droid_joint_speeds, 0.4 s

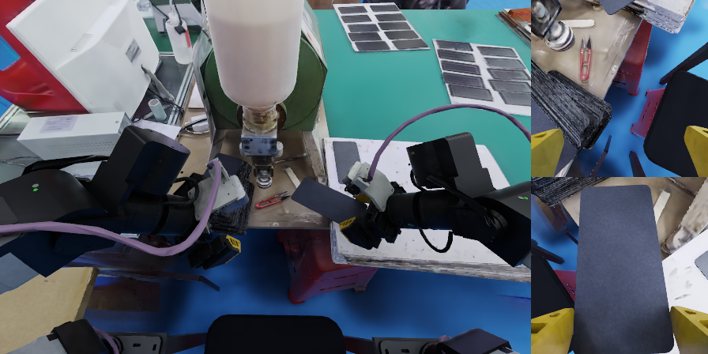R joints 18 68 46 -38 -20 -31, 251 -167 135, 34 47 -81, 82 -58 0, 71. L joints -38 70 54 -42 16 21, 215 86 171, 25 -54 -80, -90 -44 2, 91. Camera 58 5 561, 54 2 -84, 2 -100 -1

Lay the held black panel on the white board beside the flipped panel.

[-0.11, 0.05, -0.14, 0.36, 0.33, 0.49, 0.36, 0.08, -0.01, 0.03, -0.03, -0.21, -0.34, 0.04]
